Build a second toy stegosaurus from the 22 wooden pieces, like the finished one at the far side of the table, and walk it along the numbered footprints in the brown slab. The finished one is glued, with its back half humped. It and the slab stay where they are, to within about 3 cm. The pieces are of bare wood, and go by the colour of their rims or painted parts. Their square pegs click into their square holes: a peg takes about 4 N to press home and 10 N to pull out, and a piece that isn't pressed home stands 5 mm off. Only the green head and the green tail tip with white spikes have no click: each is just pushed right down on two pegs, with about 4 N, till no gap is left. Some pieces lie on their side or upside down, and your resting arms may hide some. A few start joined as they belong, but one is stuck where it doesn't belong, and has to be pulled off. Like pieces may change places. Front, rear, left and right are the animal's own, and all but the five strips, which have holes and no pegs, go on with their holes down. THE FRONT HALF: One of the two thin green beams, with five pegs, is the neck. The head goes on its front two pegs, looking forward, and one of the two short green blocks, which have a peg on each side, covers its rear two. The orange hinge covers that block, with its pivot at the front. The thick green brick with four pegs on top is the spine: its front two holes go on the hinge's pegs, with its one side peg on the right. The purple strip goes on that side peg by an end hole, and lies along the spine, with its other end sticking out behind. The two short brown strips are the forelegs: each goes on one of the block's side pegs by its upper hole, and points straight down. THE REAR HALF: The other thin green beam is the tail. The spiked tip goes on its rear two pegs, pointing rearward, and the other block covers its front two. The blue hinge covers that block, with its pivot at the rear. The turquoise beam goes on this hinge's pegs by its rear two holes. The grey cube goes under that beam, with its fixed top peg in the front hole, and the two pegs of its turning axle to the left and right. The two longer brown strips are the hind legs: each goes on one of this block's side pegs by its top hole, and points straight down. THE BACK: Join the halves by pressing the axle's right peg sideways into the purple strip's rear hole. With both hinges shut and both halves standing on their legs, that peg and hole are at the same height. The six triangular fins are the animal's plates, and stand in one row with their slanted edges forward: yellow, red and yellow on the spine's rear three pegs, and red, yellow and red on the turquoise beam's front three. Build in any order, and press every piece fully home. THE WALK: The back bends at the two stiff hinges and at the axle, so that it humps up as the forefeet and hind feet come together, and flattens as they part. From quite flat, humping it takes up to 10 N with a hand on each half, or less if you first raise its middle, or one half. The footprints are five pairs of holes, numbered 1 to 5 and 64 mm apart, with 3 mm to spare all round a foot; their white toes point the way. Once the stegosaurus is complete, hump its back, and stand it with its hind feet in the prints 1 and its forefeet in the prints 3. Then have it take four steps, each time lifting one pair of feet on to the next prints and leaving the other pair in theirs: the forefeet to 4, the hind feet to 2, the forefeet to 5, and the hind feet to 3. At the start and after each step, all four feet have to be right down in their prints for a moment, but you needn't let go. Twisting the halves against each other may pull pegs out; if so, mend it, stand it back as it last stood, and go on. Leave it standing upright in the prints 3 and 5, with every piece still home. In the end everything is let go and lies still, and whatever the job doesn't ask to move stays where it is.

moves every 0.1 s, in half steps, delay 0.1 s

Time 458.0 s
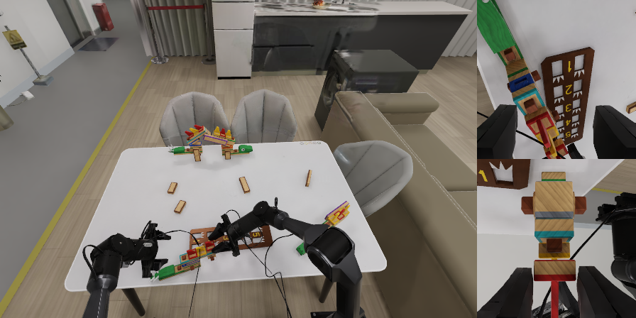C546 R475693327420553473531500405030 L438686319533588535491467594057

L543528476472474451500
L545528478473476449500
L543530480475482449500
L543528482476486451500
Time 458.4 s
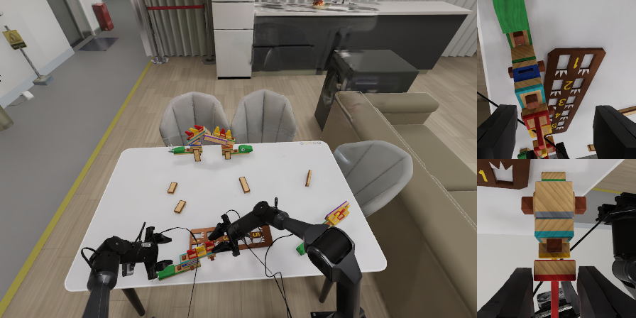C546 R475693327420553473531500405030 L440690319544584533471479593057

L541526482480492457500
L541522480484498461500
L539516480486500465500
L537508480489502471500
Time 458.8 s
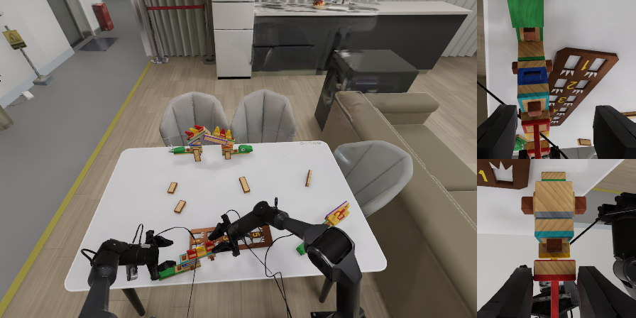C546 R475693327420553473531500405030 L441695319552580530464488593057

L537506480489504471500
L535506480491504472500
L535510480489504471500
L537506480491504472500
